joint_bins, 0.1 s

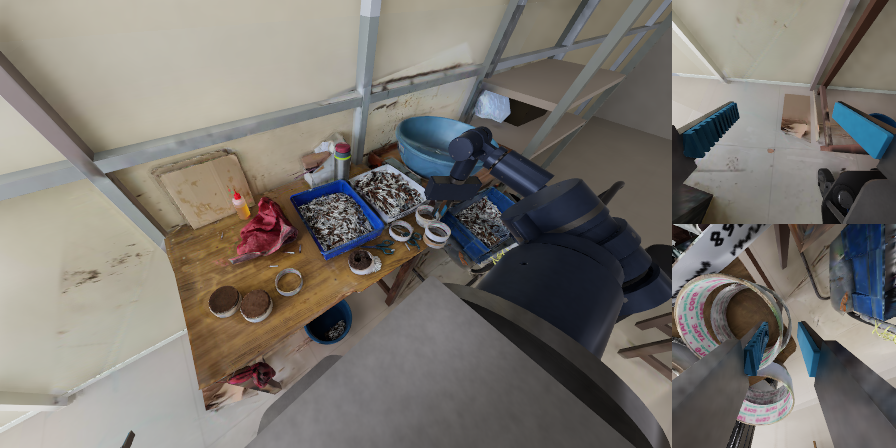R joints 116 -30 76 82 61 -99 -142, 348 -733 46, 0 1 -100, -61 -79 -1, 28. L joints -49 -92 104 -120 24 36 -19, 414 424 -108, 72 -1 -69, 0 -100 1, 92. Torso joints 557. Base. Head -38 50. Camera 139 -50 656, 51 -41 -76, -62 -78 1

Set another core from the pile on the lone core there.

128 128 127 128 127 128 128 0 128 128 128 128 128 128 128 254 128 128 128 128 128 128
